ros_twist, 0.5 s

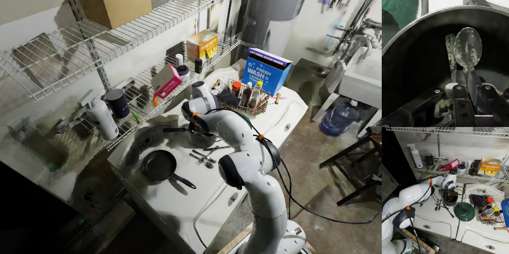R 644 -206 92, -18 -8 -98, -35 94 -1, 6. Camera 92 306 1056, 51 -36 -78, -58 -81 0

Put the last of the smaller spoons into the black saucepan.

twist: {linear: {x: -0.001, y: -0.001, z: -0.016}, angular: {x: 0.00, y: 0.00, z: 0.00}}
gripper: {position: 0.024}
